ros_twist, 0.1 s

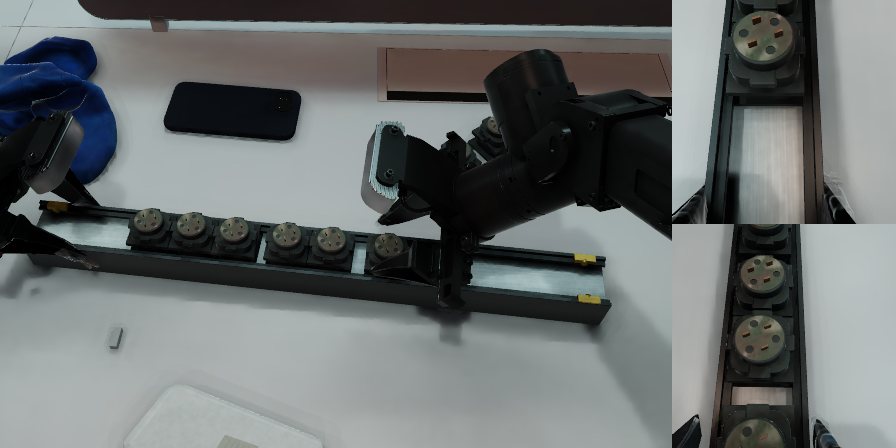R 440 -52 63, 8 70 -71, 99 -11 0, 56. L 470 248 38, -8 -70 -71, -100 10 1, 54. Camera 80 -13 593, 58 1 -81, 2 -100 0

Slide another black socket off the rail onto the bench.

right_twist: {linear: {x: 0.000, y: 0.000, z: 0.000}, angular: {x: 0.00, y: 0.00, z: 0.00}}
right_gripper: {position: 0.056}
left_twist: {linear: {x: 0.000, y: 0.000, z: 0.000}, angular: {x: 0.00, y: 0.00, z: 0.00}}
left_gripper: {position: 0.013}
